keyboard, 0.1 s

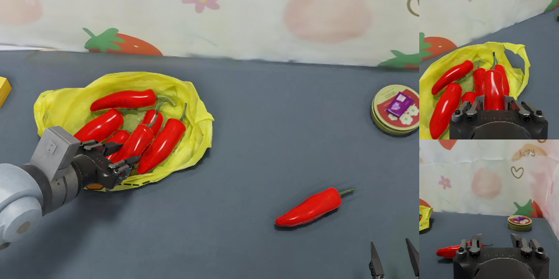R 283 805 167, -8 26 96, 100 -1 9, 53. L -143 847 342, 40 75 53, 79 0 -61, 35. Camera 934, 0 92 40, 100 0 0

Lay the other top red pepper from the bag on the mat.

L> d13 r2 s4 e1 x15
